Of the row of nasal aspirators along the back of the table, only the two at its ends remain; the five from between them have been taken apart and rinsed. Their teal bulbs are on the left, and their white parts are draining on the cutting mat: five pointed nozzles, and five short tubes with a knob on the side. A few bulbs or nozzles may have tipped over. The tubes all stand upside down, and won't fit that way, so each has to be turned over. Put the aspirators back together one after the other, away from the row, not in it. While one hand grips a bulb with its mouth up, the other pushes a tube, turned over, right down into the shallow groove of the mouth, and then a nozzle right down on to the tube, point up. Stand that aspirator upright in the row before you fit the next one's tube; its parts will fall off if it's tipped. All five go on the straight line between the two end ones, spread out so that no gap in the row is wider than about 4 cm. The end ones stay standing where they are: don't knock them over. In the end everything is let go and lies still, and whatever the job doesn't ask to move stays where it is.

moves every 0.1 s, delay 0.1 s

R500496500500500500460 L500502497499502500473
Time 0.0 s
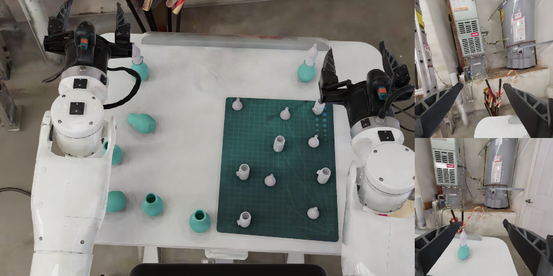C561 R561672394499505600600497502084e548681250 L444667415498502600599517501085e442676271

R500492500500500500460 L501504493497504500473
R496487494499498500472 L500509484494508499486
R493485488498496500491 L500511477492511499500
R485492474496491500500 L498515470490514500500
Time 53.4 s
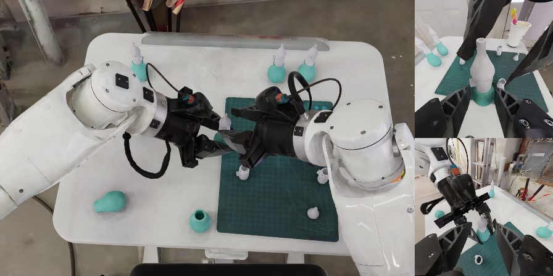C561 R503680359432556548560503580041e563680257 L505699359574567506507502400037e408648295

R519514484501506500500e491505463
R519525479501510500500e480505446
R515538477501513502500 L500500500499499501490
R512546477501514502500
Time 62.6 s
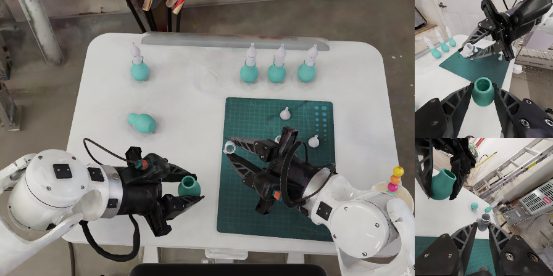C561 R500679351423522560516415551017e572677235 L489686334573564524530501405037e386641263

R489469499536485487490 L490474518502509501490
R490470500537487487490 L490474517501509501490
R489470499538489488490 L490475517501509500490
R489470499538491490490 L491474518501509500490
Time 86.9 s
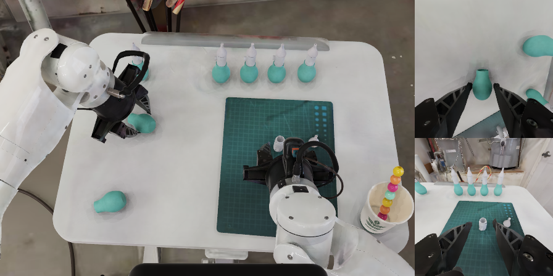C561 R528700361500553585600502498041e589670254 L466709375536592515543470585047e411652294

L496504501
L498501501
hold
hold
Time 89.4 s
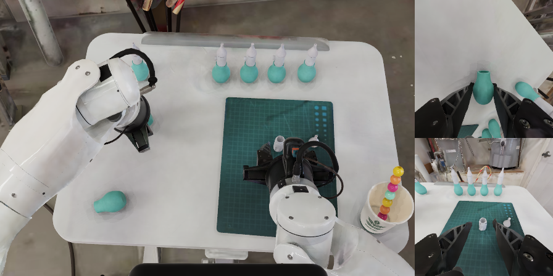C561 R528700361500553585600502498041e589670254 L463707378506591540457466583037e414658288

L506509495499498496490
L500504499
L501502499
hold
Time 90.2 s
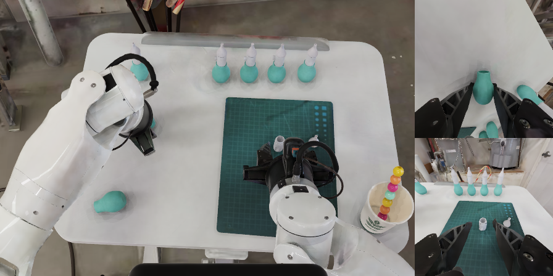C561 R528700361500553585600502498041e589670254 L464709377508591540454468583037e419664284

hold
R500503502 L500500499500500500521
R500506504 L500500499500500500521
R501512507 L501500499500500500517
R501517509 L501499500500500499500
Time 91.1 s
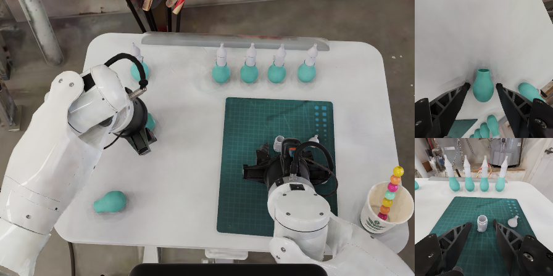C561 R529710366500553585600502498041e587670256 L467708376530587538456477587057e421667280

R500504503 L496503500499505472500
R500502501 L497503499499506473500
L497502500499504480500
L498503500498502486500
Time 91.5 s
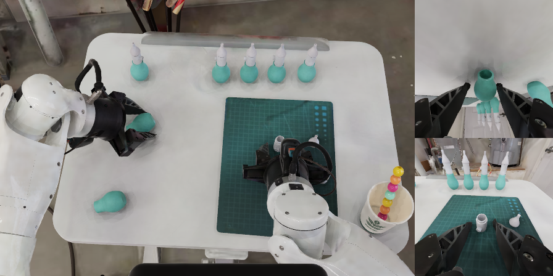C561 R529711367500553585600502498041e586671256 L466709376563571533458495591057e423670277

L500500501499502493500
L498500502
L500498501
hold
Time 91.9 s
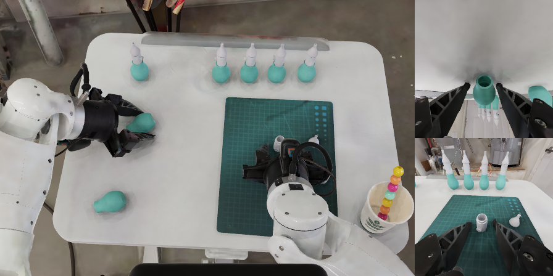C561 R529711367500553585600502498041e586671256 L466710376567567531459498591057e423669278

hold
R500500500500500500460 L501499500500500500460
R500500500500500500460 L501499500500500500460
R500500500500500500473 L500499500500500500460
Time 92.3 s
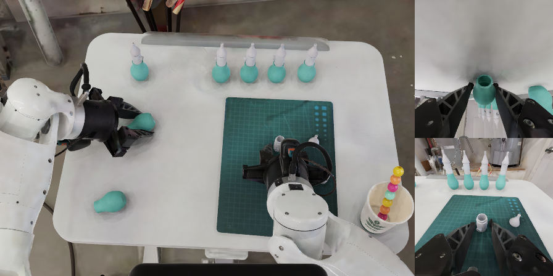C561 R529711367500553585600502498018e586671256 L466709376567567531459498591038e423669278

R500500500500500500483 L500499500500500500463
R500500500500500500483 L500499500500500500463
R500500500500500500483 L500499500500500500463
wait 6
R500496500 L500497500
R500493500 L500493500
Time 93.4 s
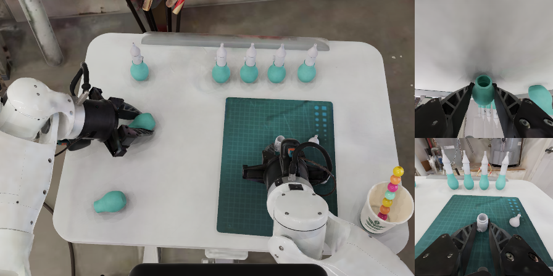C561 R529711367500553585600502498018e587670257 L466709376567567531459498591038e423669278

R498484500501496497490 L501485499504504501490
R496478500503491493490 L501479499508508503490
R491472500507484488490 L502477498516517507490
R488471499509478484490 L504478497523525510490
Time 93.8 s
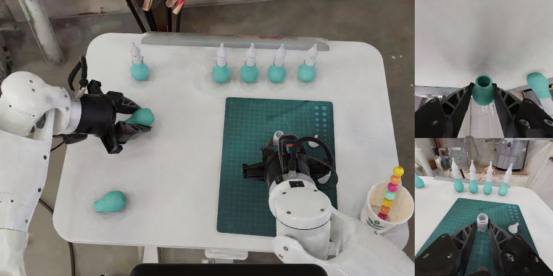C561 R526703366494550587599492511018e591667258 L467701376569566531473484595038e420668278

R486472498510476481490 L505480495529530512490
R487472498513475479490 L506482494532534514490
R485472498515475478490 L506483494533535514490
R487473498516476478490 L506481495534535513490
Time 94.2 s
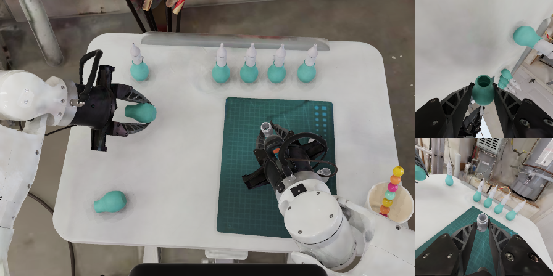C561 R520692365475539589581459541018e602656263 L469693373571565527524442577038e415664279

R486473498517478479490 L505481494533533511490
R487473498518479479490 L506482494532532510490e480485502
R485473498520479480490 L505484494528528509490e482486502
R486472499522480480490 L503487493524524508490
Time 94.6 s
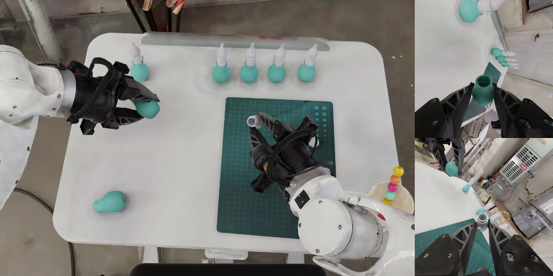C561 R513680364456526586548426547018e608647267 L471686370574563523559423523038e407657280

R487474499523483480490e507486504 L505487495520520506490
R488474499524484481490e505489503 L501491494518519507490
R487475498525485482490 L501490493520520507490
R488475500526486482490 L502488492522522507490e480462507
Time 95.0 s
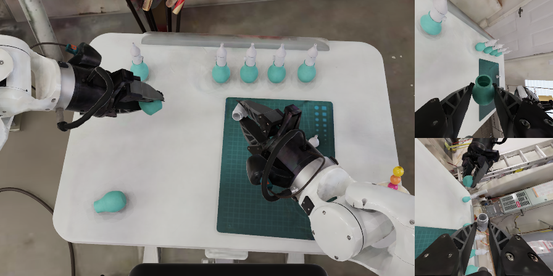C561 R506669363440511579513404523018e610641269 L473680369576561521564426482038e395644282

R487475499527487483490 L504485491524524507490e488473505
R488474500528488484490 L505482492526525507490
R487474500529489486490 L506480492525525505490
R487473500531490487490 L506479492524524504490
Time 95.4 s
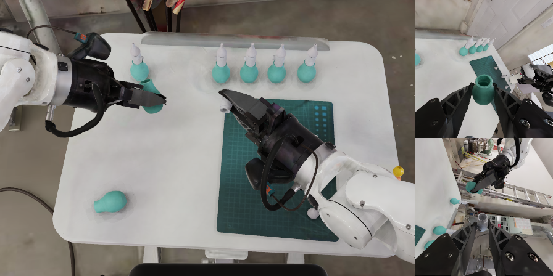C561 R499658362426495567485404476018e610638273 L476672365579560516552450431038e390633284

R486474499532491488490 L506480492524522503490
R486473499532493489490 L506480492523522503490e495482503
R486473499532494490490 L506481492521520503490e497485503
R485472499533495491490 L505479493520518502490
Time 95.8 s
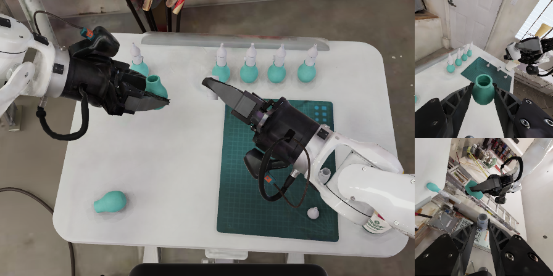C561 R493648361418483554475426438018e608638278 L478665362581558511530476408037e389628285

R486472500534496493490e489508513 L507480493517516501490
R485472499534496494490e487509514 L507482494515514501490
R487474500534499496490 L510484495511510500490
R486474499534499497490 L513486497506507500490
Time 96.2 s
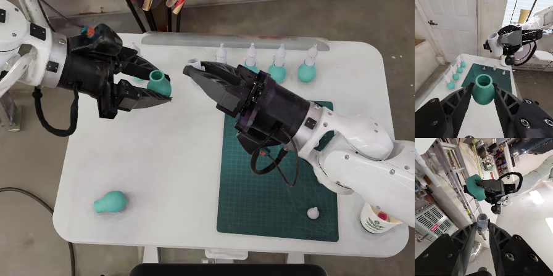C561 R487638360413469537472469409018e603641284 L481658360582556508511497401037e389625287

R487481500527499498490 L514489499503504500490
R489486501521500499490 L514490501
R491495501512500500490 L510494500
R493500502505500500490 L507495500
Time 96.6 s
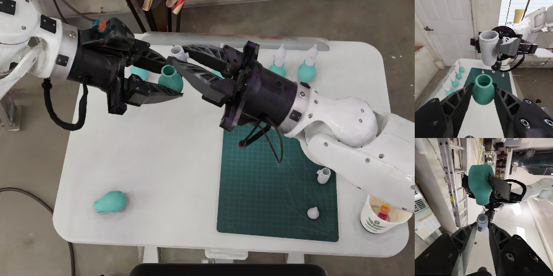C561 R482632360411462526473499404018e599642289 L486654359583556506508500400037e390625289

R495503501 L503498500
R497502501 L502499500
R499501500
R500501500
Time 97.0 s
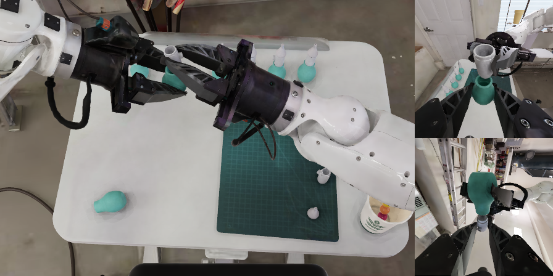C561 R481633360411462525473501404018e597643291 L486654359583556506508500400037e391625289

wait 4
R499502500
R498504500
R497504500
R497503500
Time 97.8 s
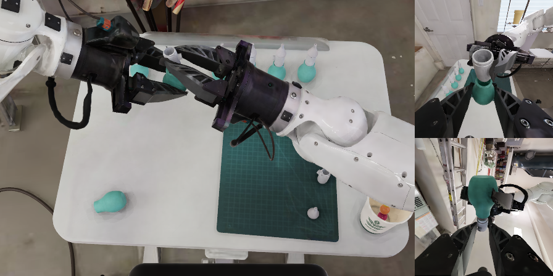C561 R480635360411461525473501404018e596643291 L487654359583556506508500400037e391625290

R497503500
R498503501
R498502501
R498503500
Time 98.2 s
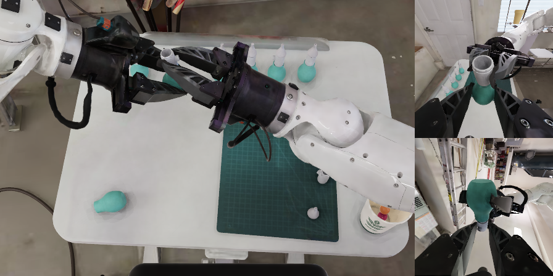C561 R479635360411461525472501404018e595644291 L486654360583556507508500400037e391625290

R500503500500500503490
R501504499501500505490
R502504499501500507490
R502504499501500508490
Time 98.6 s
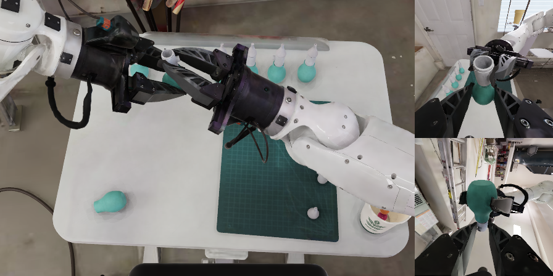C561 R480635360414454524472502404018e593647292 L487654360583556506508500400037e391625290

R502505500501500507490
R502504500501499506490
R501503500
R500503501e498506496
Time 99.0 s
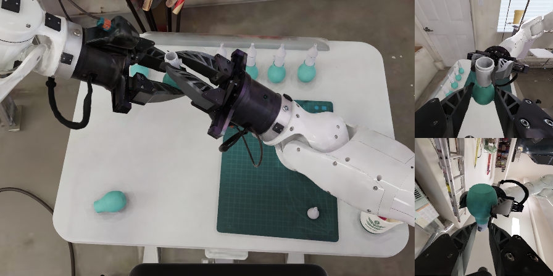C561 R481636360418446522473502404018e590650292 L487654359583556506508500400037e391625290

R500503501e499505496
R500503501
R500503500
R500503500
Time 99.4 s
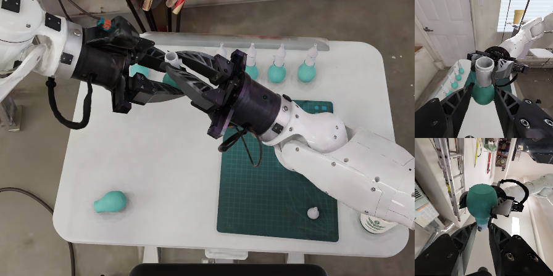C561 R481636360419446522473501404018e589651291 L487654359583556506508500400037e391625290

R500503500
R500503500
R500503500
R500503500499500499521
R500502500499500499521
R500501501499501500516
R500498500
R500498499
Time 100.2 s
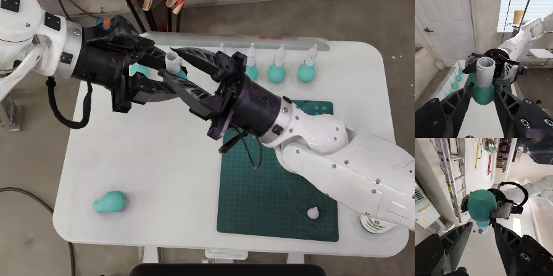C561 R481637360418448524472500404037e590651291 L487653359583556506508500400037e391625290

R500497499
R500497500
R502496499
R504496499
R513495497499499500500 L500501500
R520493496497497500500 L500502500
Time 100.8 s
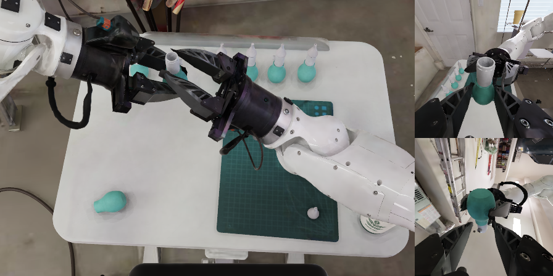C561 R482637359418448523473499404037e592650289 L487654359583556506508500400037e391625290

R528494498487493500500 L501507500
R531496499477489500500e526488481 L502511500
R533502501466485499500e528485479 L503517500
R533506503458483499500 L503519500
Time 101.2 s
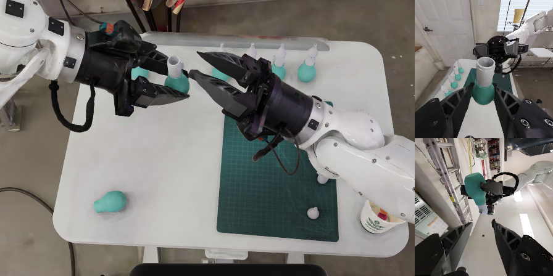C561 R494638359413457526489465407037e601645283 L487657360583556507508501400037e391627290

R533511504456484499500 L503521500
R532513505455486499500 L503521500
R531518505454489498500 L504521499
R531520505454492497500 L504521499
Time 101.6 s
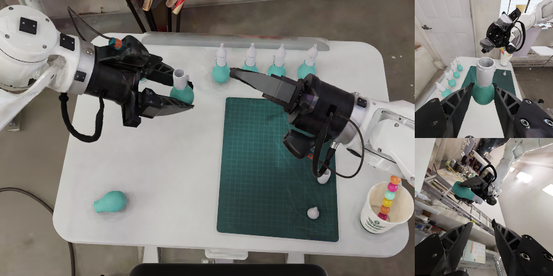C561 R507646360407478530505412452037e609637277 L489665360583556507508500400037e392629290

R530522505454495498500 L503521500
R529522506455497498500 L503521500
R528525505456500497500 L503521500
R528525507459503496500 L504521499
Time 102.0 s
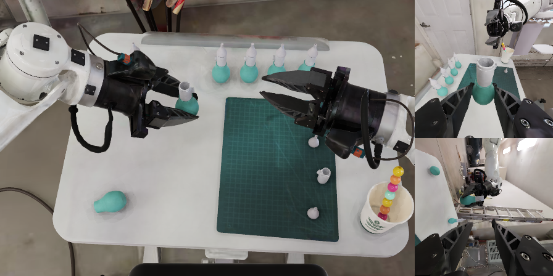C561 R519658361405502532505403522037e614630273 L490673360583556506507500400037e393632290

R527526505461505495500 L503521499
R526526506462506495500 L503521499
R526527506464509495500e502496497 L503521500
R525527507467510494500e501500498 L504520500
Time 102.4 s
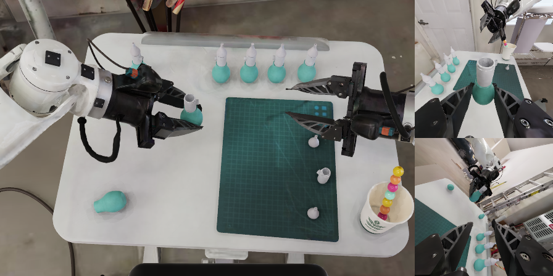C561 R529671363409527532504431572037e615626271 L492681360583556506508500400037e395635290

R524528506469512494500 L504520499
R523529506470513493500 L503521499
R521529505473513493500 L503521499
R519529506476514492500 L503521500
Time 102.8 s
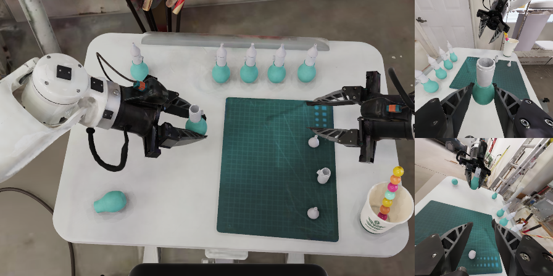C561 R540685364419550530516469594037e615626272 L493689359583556506508500400037e397638291

R517531505478514491500 L504521500
R515530505480513491500 L503521499
R512524504485511493500 L503517499
R508517504490508495500 L502513500e506510499
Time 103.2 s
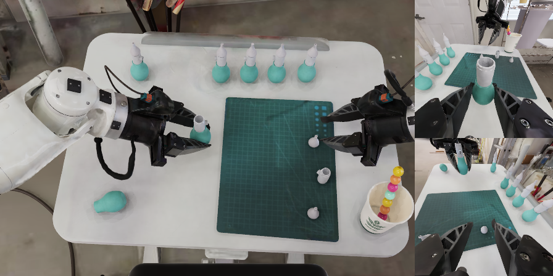C561 R547699364432568526532495595037e614627275 L495697359583556506508500400037e399641291

R505509504494505497500 L501507500e504508498
R501502503497502499500 L500503499
R499498502
R499498502
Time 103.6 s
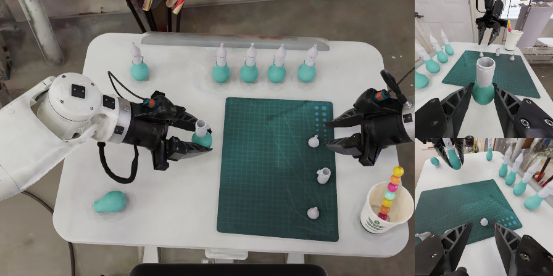C561 R549702365435572525536500593037e613627277 L495699359583556506508500400037e400643291

R499498502
R499497502
R498497502
R498497502
R499497502
R499497502
R499497502
R499497502
R499497502
R499498501
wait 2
R498502502
R497506503
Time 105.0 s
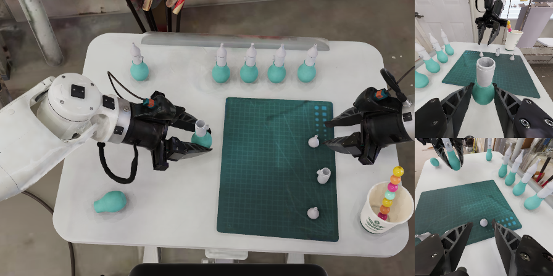C561 R548702365435572525536500593037e612628277 L495699359583556506508500400037e400643291

R496513504
R495519503
R494521502
R494520502
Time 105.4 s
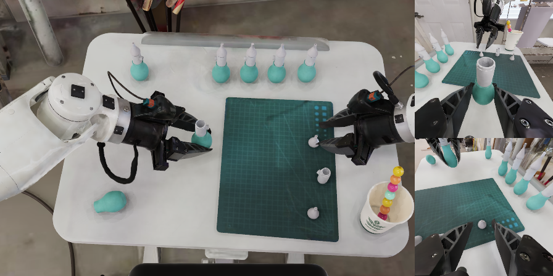C561 R546707367435571525536500593037e611630280 L495699359583556506508500400037e400643291

R496516501
R498512500
R499507500
R500504500
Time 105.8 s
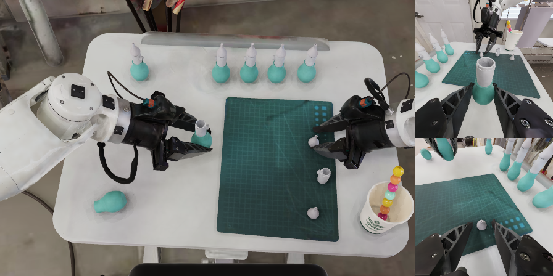C561 R545712368435571525536500593037e609632281 L495699359583556506508500400037e400643291

hold
hold
hold
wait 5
R500500500501500500463
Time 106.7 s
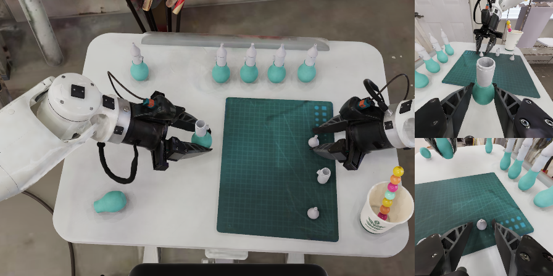C561 R545712368435572525536500593037e609632282 L495699359583556506508500400037e400643291

R500500500501500500463
R500500499500500500477
R500499499500500500481
R500499499500500500481
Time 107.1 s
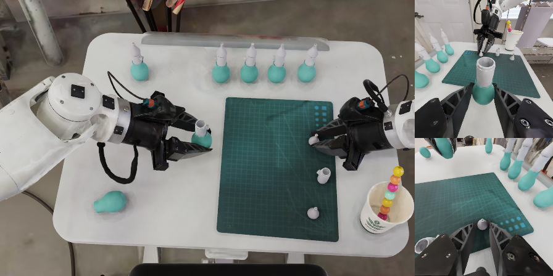C561 R545712368435571526536499593019e609632281 L495699359583556506508500400037e400643291

R500499500500500500481
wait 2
R501498500
R501495500
R495486499
R489478498501500502490
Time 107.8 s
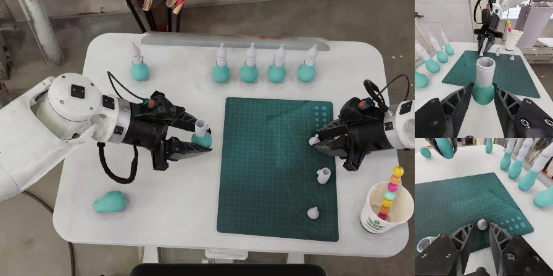C561 R544711367435572525536500593019e610631281 L495699359583556506508500400037e400643291

R475468496503499505490
R466464493503498507490
R454461491503497509490
R450462490503498509490
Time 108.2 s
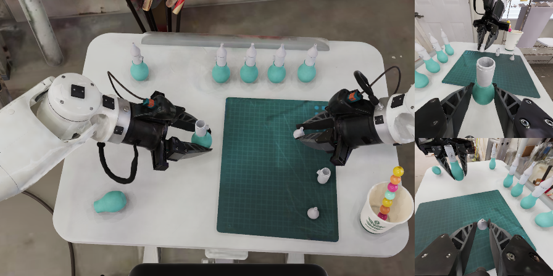C561 R531698365429565527534499594019e611630280 L495699359583556506508500400037e400643291

R447462488504497509490
R446462487504496509490
R447463487503496509490e493511505
R448463488503497510490e491514507
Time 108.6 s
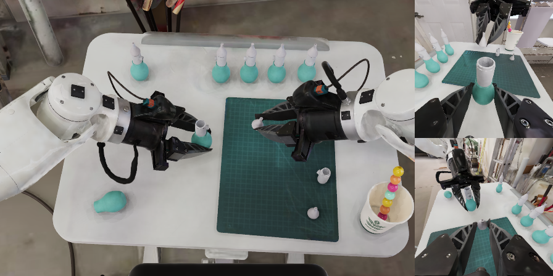C561 R510683361420554527531498595019e609631281 L495699359583556506508500400037e400643291

R455472490502498509490
R462480490501497506490
R475491495501498503490
R484498498
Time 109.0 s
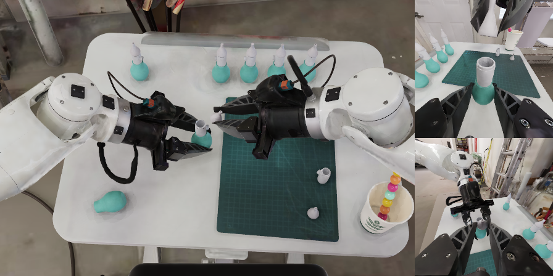C561 R495674359415546526528498596020e606635284 L495699359583556506508500400037e400643291

R492503500
R496504500
R498503500
R499502500
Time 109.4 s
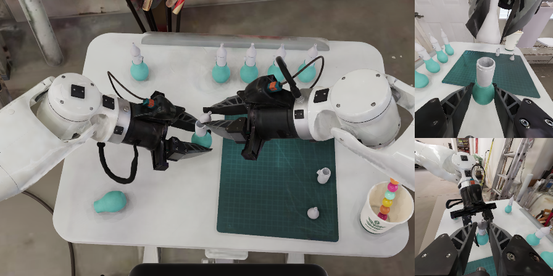C561 R493675359415546526528498596020e605636285 L495699359583556506508500400037e400643291

hold
hold
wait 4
R498504500
R496507499
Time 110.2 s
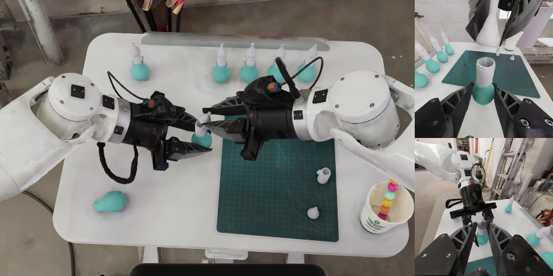C561 R492676359415546526528498596020e605636286 L495699359583556506508500400037e400643291

R497507499
R498504500
R497502501
R496501501
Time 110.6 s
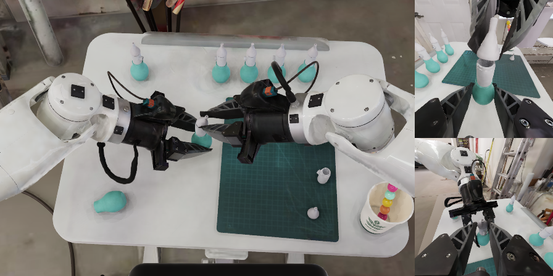C561 R491678359415546526528498596020e604637286 L495699359583556506508500400037e400643291

R497500501
R498501501499500499490
R498501501498500493490
R499500501497500488490
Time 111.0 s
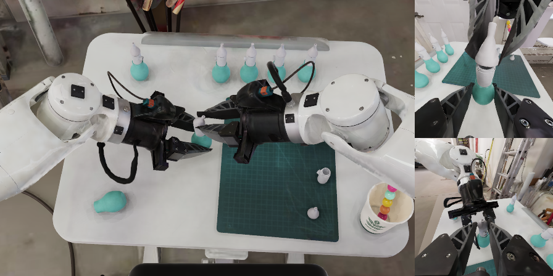C561 R490679359417550525529499596020e602637288 L495699359583556506508500400037e400643291

R498498500497500486490 L502499500
R498498501497500486490 L502499500
R498498500498499489490 L502499500
R498499500499499491490 L502499500
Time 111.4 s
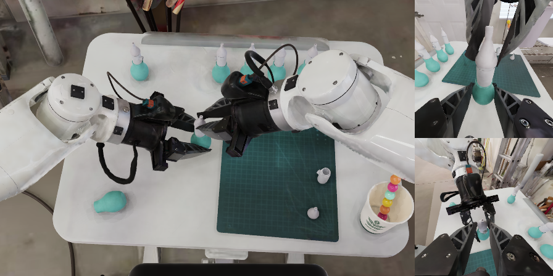C561 R490680359428566522528499596020e599634294 L495699359583556506508500400037e400643291

R500500501499500494490
R500501501499500497490
R501502500
R501502499
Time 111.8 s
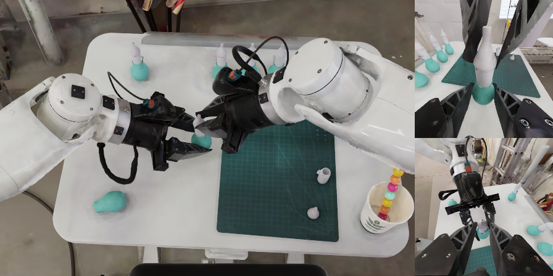C561 R490680359432570521528498596020e598633296 L495699359583556506508500400037e400643291

R502502499
R501502499
R501502499
R501502499
R501502499
R501502499
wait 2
R501501499500500499523
R501501499500500499523
R501501500500500500518
L497503500
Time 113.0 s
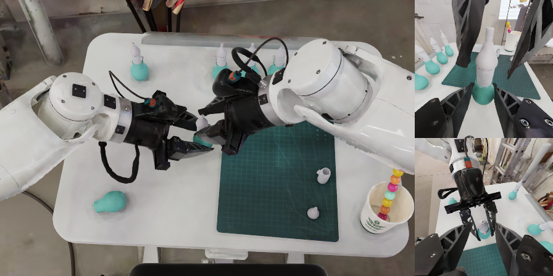C561 R490681359432571521528499596041e598633296 L496698359583555506507500400037e400643291

L497503500
L497502500
L498502500
R502499500
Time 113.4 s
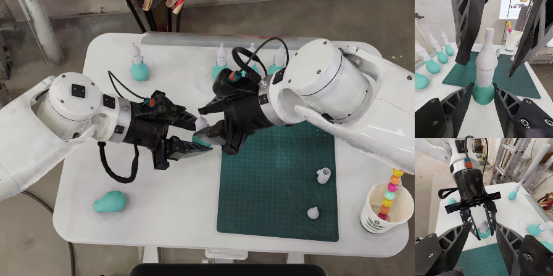C561 R490681359432571521528499596041e598633296 L495699360583556507508500400037e400643291

R504498499
R511497497500502500500 L500501499499500501490
R518496495500503500500
R526500493500511502500 L499501508500494500490
